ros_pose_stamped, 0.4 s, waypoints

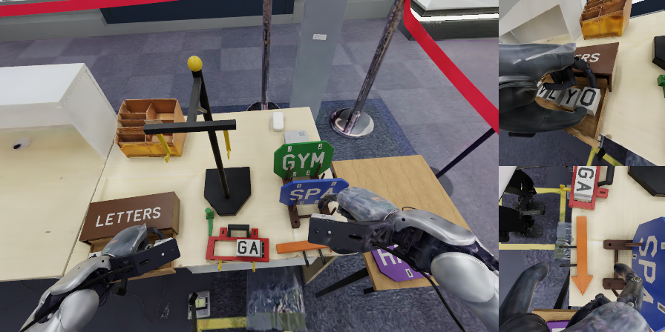R 395 -198 170, 0 32 -95, 100 6 2, 77, tips 72 59 133, 64 161 132, 38 110 68, 21 117 74, -1 120 70. L 393 211 45, 2 -37 -93, -99 -16 4, 33, tips 54 -107 132, 45 -159 139, 17 -115 74, -1 -124 83, -22 -128 77. Camera 227 -36 638, 58 0 -82, -4 -100 -3
right_pose: {position: {x: 0.3954, y: -0.1979, z: 0.1704}, orientation: {x: -0.675, y: -0.720, z: -0.117, w: 0.111}}
right_gripper: {position: 0.0766}
right_thumb: {thumb_x: 0.0718, thumb_y: 0.0591, thumb_z: 0.1325}
right_index: {index_x: 0.0642, index_y: 0.1614, index_z: 0.1319}
right_middle: {middle_x: 0.0376, middle_y: 0.1102, middle_z: 0.0680}
right_ring: {ring_x: 0.0206, ring_y: 0.1166, ring_z: 0.0740}
right_little: {little_x: -0.0009, little_y: 0.1199, little_z: 0.0697}
left_pose: {position: {x: 0.3933, y: 0.2115, z: 0.0447}, orientation: {x: 0.751, y: -0.632, z: 0.130, w: 0.138}}
left_gripper: {position: 0.0330}
left_thumb: {thumb_x: 0.0541, thumb_y: -0.1074, thumb_z: 0.1318}
left_index: {index_x: 0.0452, index_y: -0.1586, index_z: 0.1390}
left_middle: {middle_x: 0.0169, middle_y: -0.1154, middle_z: 0.0742}
left_ring: {ring_x: -0.0008, ring_y: -0.1244, ring_z: 0.0835}
left_little: {little_x: -0.0223, little_y: -0.1279, little_z: 0.0772}

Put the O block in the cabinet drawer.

right_pose: {position: {x: 0.3954, y: -0.1978, z: 0.1704}, orientation: {x: -0.675, y: -0.720, z: -0.117, w: 0.112}}
right_gripper: {position: 0.0782}
right_thumb: {thumb_x: 0.0719, thumb_y: 0.0596, thumb_z: 0.1326}
right_index: {index_x: 0.0643, index_y: 0.1618, index_z: 0.1319}
left_pose: {position: {x: 0.3936, y: 0.2106, z: 0.0437}, orientation: {x: 0.753, y: -0.630, z: 0.130, w: 0.137}}
left_gripper: {position: 0.0476}
left_thumb: {thumb_x: 0.0544, thumb_y: -0.0914, thumb_z: 0.1371}
left_index: {index_x: 0.0448, index_y: -0.1563, index_z: 0.1388}
left_ring: {ring_x: -0.0008, ring_y: -0.1244, ring_z: 0.0834}
